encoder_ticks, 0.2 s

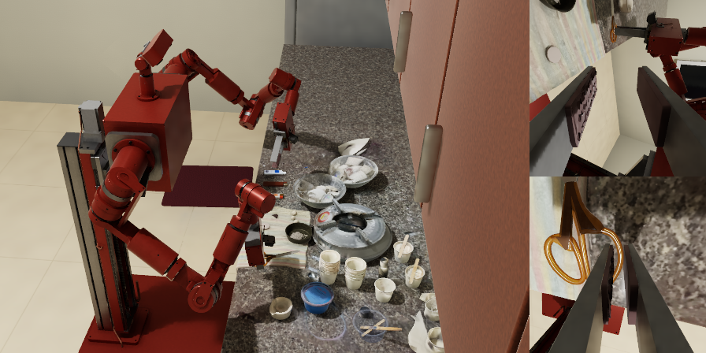R joints 150 -74 -114 -101 58 133 41, 346 -246 47, 11 17 -98, 17 -98 -15, 7. L joints -130 -74 128 -112 -85 77 -56, 359 68 193, -15 -88 -44, -8 -43 90, 30. Camera 495 -1560 1254, -8 82 -56, 99 10 0
3756,1210,754,897,2707,3564,2517,7,566,1206,3499,778,1078,2919,1408,30

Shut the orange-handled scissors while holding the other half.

3810,1328,654,899,2823,3547,2493,0,566,1206,3499,778,1078,2919,1408,30
